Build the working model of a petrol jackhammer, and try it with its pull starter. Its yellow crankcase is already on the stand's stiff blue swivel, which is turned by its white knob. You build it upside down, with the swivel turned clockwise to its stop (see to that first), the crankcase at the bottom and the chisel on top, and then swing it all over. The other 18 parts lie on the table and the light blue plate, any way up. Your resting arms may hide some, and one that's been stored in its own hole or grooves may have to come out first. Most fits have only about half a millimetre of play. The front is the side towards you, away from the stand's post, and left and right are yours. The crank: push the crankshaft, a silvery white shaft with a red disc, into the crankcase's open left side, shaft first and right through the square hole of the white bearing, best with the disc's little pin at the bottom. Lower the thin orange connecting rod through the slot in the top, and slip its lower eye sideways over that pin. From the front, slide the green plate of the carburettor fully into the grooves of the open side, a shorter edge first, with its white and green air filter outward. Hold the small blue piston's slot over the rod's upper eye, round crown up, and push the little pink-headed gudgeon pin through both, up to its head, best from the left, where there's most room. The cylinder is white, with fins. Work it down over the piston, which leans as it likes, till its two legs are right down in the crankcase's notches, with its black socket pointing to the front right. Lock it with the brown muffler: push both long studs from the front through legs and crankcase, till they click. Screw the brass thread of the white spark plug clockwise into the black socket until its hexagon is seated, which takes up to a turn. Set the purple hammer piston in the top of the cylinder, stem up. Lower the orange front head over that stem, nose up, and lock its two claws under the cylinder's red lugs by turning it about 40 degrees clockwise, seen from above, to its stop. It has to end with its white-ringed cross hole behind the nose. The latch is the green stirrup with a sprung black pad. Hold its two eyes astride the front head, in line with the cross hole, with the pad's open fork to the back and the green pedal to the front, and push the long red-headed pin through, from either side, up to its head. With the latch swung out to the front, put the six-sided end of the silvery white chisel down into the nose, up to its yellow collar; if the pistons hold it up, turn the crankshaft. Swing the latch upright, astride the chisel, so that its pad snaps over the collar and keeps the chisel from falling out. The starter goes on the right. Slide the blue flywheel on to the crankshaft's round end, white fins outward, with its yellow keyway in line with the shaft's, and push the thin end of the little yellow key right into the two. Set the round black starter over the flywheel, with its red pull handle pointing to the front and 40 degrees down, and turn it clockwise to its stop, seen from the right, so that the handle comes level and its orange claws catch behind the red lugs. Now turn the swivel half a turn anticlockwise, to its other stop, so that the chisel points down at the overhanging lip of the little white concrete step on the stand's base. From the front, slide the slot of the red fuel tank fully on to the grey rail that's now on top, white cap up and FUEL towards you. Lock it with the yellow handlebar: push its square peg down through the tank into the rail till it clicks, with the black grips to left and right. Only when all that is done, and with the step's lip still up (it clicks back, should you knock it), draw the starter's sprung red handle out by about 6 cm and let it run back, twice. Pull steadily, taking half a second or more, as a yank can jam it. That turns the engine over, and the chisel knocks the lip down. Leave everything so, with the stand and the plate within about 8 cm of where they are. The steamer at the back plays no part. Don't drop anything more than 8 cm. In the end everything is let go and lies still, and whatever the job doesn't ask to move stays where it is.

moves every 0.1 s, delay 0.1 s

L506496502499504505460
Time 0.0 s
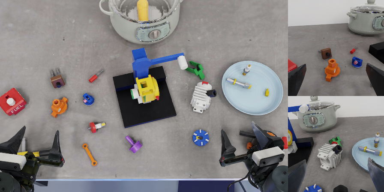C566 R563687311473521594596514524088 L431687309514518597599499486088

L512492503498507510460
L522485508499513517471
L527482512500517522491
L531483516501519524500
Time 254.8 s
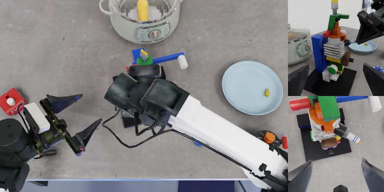C566 R507668321508586551600492498070 L468664316578513561562498422080

R508517494504510501500
R510517493504509501500
R515521490505510500500
R518528487505511499500
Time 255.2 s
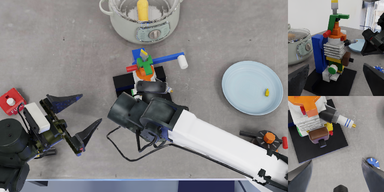C566 R511677317515584552599492485070 L468664316578513561562498422080

R511517493505508500500
R513515493506508501500
R518519490507509501500
R522525486506510500500
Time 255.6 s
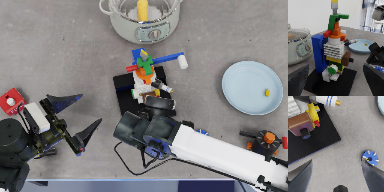C566 R517687312521581555596493474070 L468664316578513561562498422080

R514515493505507500500
R515514494506507501500
R521517491507507501500
R527523486507508500500
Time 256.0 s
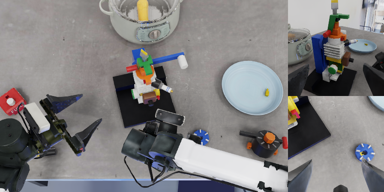C566 R523695308526578557593495465070 L468664316578513561562498422080

R517513492505506500500
R517513494506506501500
R521515494507506500500
R524517493506505499500
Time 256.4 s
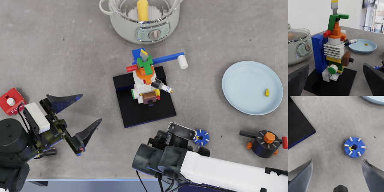C566 R530701304529575559591497459070 L468664316578513561562498422080

R519512496506505500500
R512506498504503501500
R509506502503502501500
R508506505
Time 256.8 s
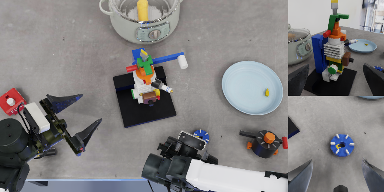C566 R535706302532573561589500454070 L468664316578513561562498422080

R509507507
R508505506
R507504505502500498500
R507504505
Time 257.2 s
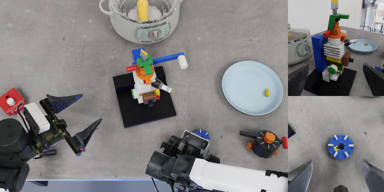C566 R537709304531572561588502453070 L468664316578513561562498422080

R508504505
R508504504
R506502503
R504500502
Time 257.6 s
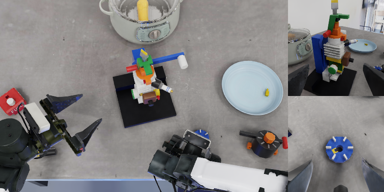C566 R539711305532572562588502453070 L468664316578513561562498422080

R503499502
R504499501
R504499501
R504499501
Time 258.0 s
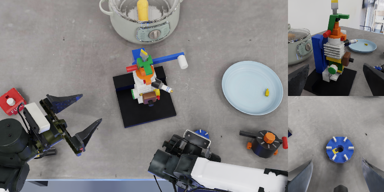C566 R539711305532572562588502453070 L468664316578513561562498422080

R503499501
R502499500
hold
hold
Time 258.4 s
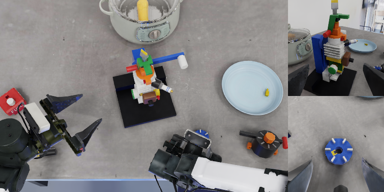C566 R539711306532571562588501453070 L468664316578513561562498422080

hold
hold
R504506505
R507511509
R506512511
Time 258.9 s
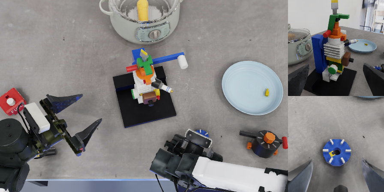C566 R541712306533571562588500453070 L468664316578513561562498422080

R501508508
R500506507
R501506506
R501507506
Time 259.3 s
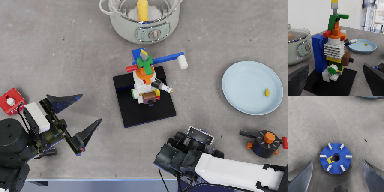C566 R543716309534571562588500453070 L468664316578513561562498422080

R500507506
R499505505
R500505505
R500506505
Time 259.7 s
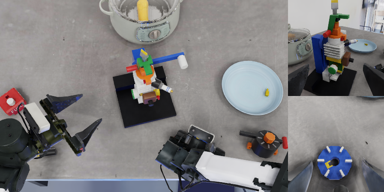C566 R544717311534571562588499453070 L468664316578513561562498422080

R499505504
R498503502
R498501501
R498501500500500501460
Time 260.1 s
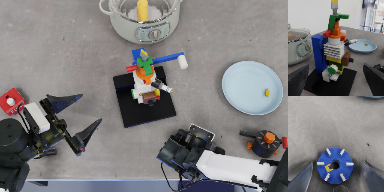C566 R545718312534570562588499453070 L468664316578513561562498422080

R498501500500500501460
R498501500500500501460
R498501500500500501460
R498501500500500501460
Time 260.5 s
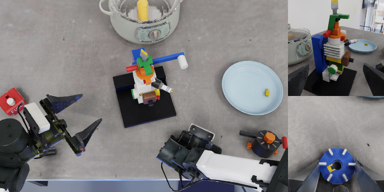C566 R545718312534570562588499453049 L468664316578513561562498422080

R498501500500500501460
hold
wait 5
R500488500498502503490
R500475500497503506490
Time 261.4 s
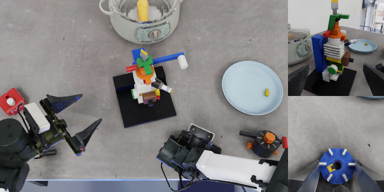C566 R544718312533571562588500453049 L468664316578513561562498422080

R501477503493507516490
R503489503488510524490
R498493505488510531490
R492490507490508533490
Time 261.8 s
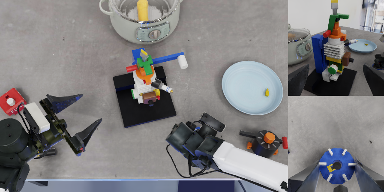C566 R543712313514586548579520441049 L468664316578513561562498422080

R487483513494505535490
R485478517497504536490
R480473527502501537490
R476471534505500537490
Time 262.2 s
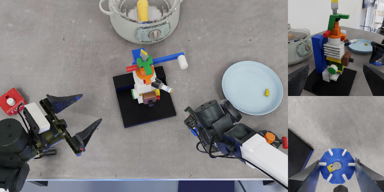C566 R538706318480589542561544434049 L468664316578513561562498422080

R472475544509497535490
R470479551511496533490
R471481554514494532490
R473480555517492532490
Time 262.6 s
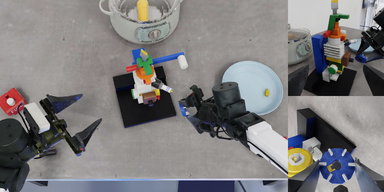C566 R526700335440565546534573440049 L468664316578513561562498422080

R480482544517490529490
R485484533517489525490
R484486517512493515490
R482489506508497507490
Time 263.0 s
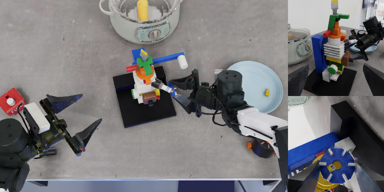C566 R519698346418536544514588455049 L468664316578513561562498422080

R488491502504500502490
R497496504
R502498506502503499490
R502498505502502499490
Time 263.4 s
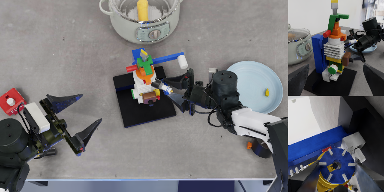C566 R515697346417534544513589457049 L468664316578513561562498422080

R502497505
R502497504
R502499503
R501499502
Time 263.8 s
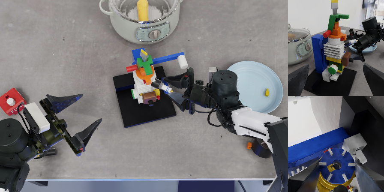C566 R515696347417533545513589457049 L468664316578513561562498422080

R501499501
hold
hold
hold
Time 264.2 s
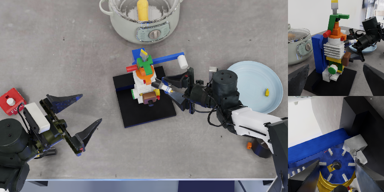C566 R515696347418533546513590458049 L468664316578513561562498422080

hold
R499500499
R497500498500498500490
R497500498
R497501498
R497502498
R497502498
R497501498
R498501498
R498501498
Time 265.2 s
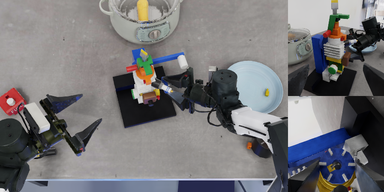C566 R515696347417533545514590459049 L468664316578513561562498422080

hold
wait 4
R499500500
R498500500
R497500500
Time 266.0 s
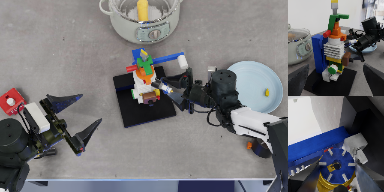C566 R514696346417533544514590458049 L468664316578513561562498422080

R497500500
R497500500
R495499500
R493500499
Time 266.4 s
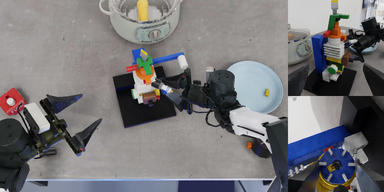C566 R513696346417533544514590458049 L468664316578513561562498422080

R492500499
R495500500
R498500500
hold
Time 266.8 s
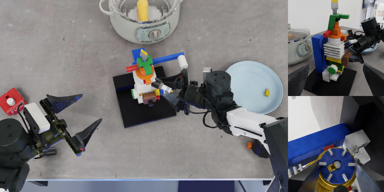C566 R511696346417534544514590458049 L468664316578513561562498422080

hold
hold
hold
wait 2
R500500500
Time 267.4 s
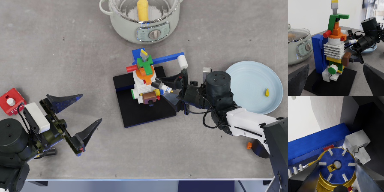C566 R511696346417534544514590458049 L468664316578513561562498422080

hold
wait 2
R500500500500500500514
R500500500500500500510
R500500500500500500508
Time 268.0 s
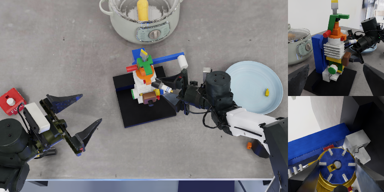C566 R511696345417533544514590458054 L468664316578513561562498422080

R503500502
R503500502
R503500502
R502500502
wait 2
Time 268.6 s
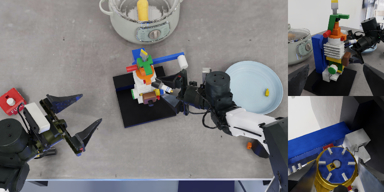C566 R511696345417533544514590458058 L468664316578513561562498422080

hold
R514495494
R526491487
R542494494506504491500
R550502502511508483500
R556511511514510475500
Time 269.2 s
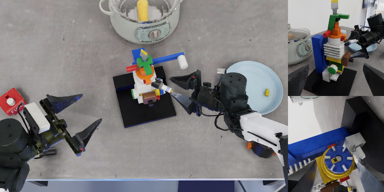C566 R525693345423536552518591464058 L468664316578513561562498422080

R557515515514510470500
R558517512512509466462
R559515509511508465462
R560514504508506464475
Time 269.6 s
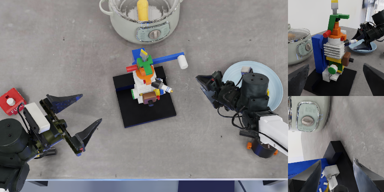C566 R547697350448551569548584474025 L468664316578513561562498422080

R561514499505504464494
R560514492501502463500
R560512489499501463500
R559511483495500463500
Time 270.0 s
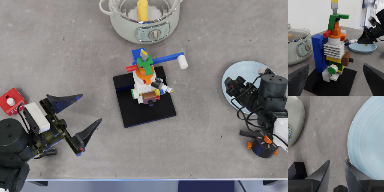C566 R567701350474563573575561474020 L468664316578513561562498422080

R558509479493499464500
R557509475489498465500
R556509473487497466500
R542517486489496475500
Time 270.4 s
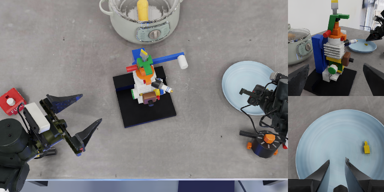C566 R592704342509574566594516470020 L468664316578513561562498422080

R528523501492496484500
R512516506496497493500
R505503505500499496500
R501497503
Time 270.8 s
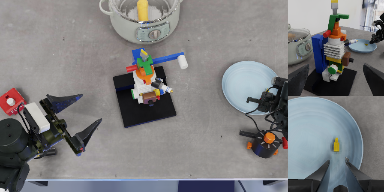C566 R599710341517577561596501472020 L468664316578513561562498422080

R500498502
R498499501
R498499501
hold
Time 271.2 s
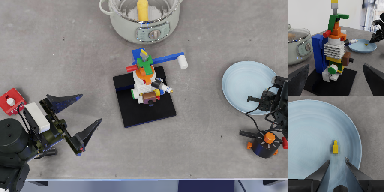C566 R600710342518577561596500472020 L468664316578513561562498422080

hold
hold
R501507504505500499500
R502513507509501498500
R502514508510501497500
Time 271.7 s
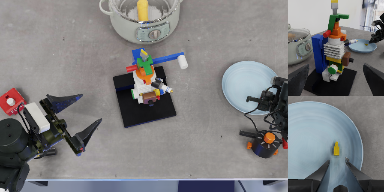C566 R599711342518575564596500472020 L468664316578513561562498422080

R502508510507501498500
R502505510504501499500
R502506507
R502506506502501500500
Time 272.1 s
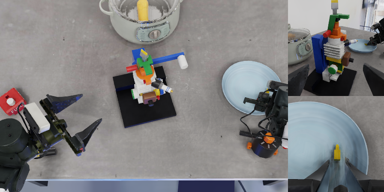C566 R600716346521570569596499472020 L468664316578513561562498422080

R501504505
R502504505
R501505505
R501505503
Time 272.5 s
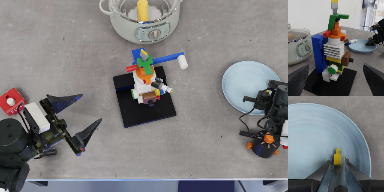C566 R601717348521568570596499472020 L468664316578513561562498422080

R501505500
R500504498
R500503498499500501480
R500504498499500501480
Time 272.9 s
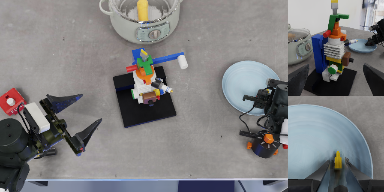C566 R601717349521568570596499472014 L468664316578513561562498422080

R500504498499501501491
R500503498499501501491
R500503497499500501491
R500503497
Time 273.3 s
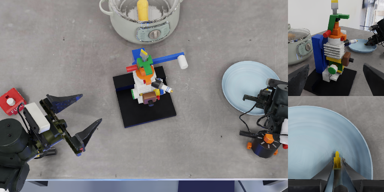C566 R601717349521568571596500472009 L468664316578513561562498422080

R500503498
R499503498
R500503498
R500502498
R500502498
R500502498
R500502498
R500502498
hold
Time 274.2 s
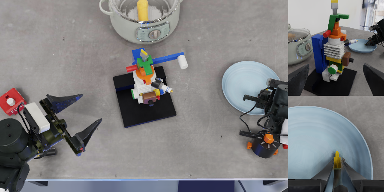C566 R601717349521567571596500472009 L468664316578513561562498422080

hold
R497486502500498499491
R495471505501495498491
R480469518506483493491
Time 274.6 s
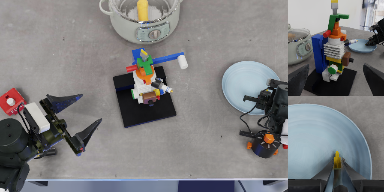C566 R601716347520570569596500472009 L468664316578513561562498422080

R467470532512471489491
R458476536515464486491
R458476536518463484491
R456475532520464482491
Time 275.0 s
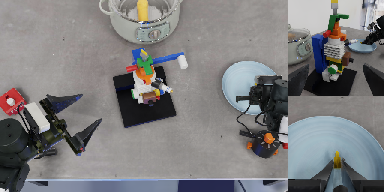C566 R590711354503564577599490504009 L468664316578513561562498422080

R455474529522465482491
R454473524524466482491
R454474520525466481491
R453473514526467481491
